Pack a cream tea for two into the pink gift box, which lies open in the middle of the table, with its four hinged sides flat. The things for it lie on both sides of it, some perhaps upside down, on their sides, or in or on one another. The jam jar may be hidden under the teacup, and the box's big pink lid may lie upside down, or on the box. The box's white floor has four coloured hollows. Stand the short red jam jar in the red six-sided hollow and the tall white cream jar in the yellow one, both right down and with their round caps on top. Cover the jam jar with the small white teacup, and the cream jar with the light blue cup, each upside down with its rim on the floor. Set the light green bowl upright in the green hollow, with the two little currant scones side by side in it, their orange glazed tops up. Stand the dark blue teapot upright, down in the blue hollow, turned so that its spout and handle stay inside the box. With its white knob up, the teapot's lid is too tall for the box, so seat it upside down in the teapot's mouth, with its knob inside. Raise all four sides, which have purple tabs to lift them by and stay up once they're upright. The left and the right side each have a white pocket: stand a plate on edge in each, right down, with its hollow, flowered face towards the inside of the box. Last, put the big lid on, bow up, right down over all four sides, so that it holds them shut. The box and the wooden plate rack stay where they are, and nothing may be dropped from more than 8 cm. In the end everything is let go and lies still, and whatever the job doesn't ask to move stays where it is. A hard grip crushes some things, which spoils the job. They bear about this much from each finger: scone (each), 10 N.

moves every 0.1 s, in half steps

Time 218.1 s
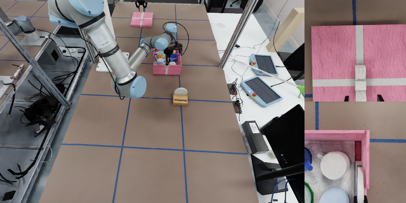C555 R532722498500600502499502400012 L469723723500600500400500504049

R500524500
R500518500
R500512500
R500508500
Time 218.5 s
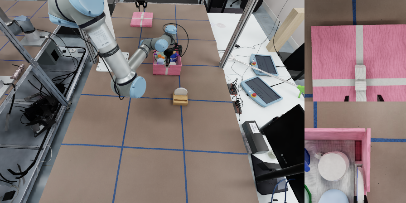C555 R532724497500600502499502400012 L469723723500600500400500504049

R500506500
R500504500
R502502502
R502500502
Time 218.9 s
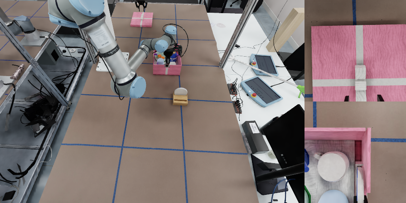C555 R532725497500600502499502400012 L469723723500600500400500504049

R500498500
hold
R500496504
R501496506
R501496508
R501498508
